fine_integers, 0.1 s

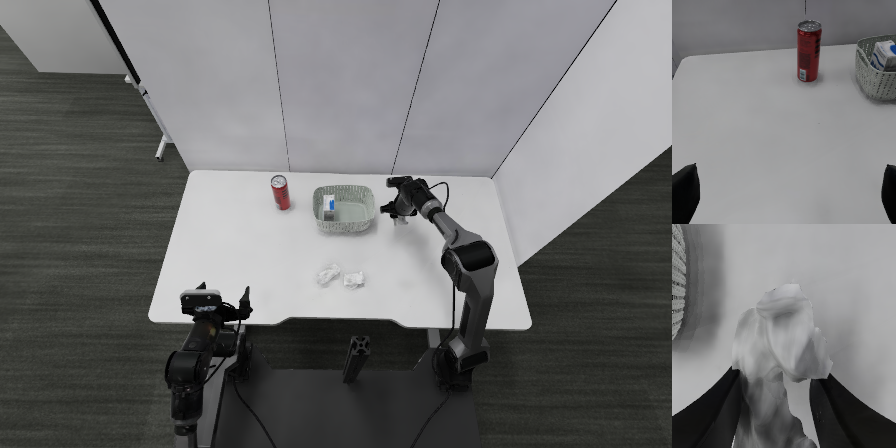R 446 -169 118, 29 0 -96, 15 -99 5, 36. L 109 301 261, 88 -2 -48, -4 -100 -4, 100. Camera -167 36 1069, 51 0 -86, 4 -100 2
44597,-16851,11755,30762,2449,4497,3649,10916,30111,26113,-26906,924,-15933,10000

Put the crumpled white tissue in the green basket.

46318,-12081,16369,30074,6771,5744,3166,10922,30104,26119,-26907,924,-15938,10000
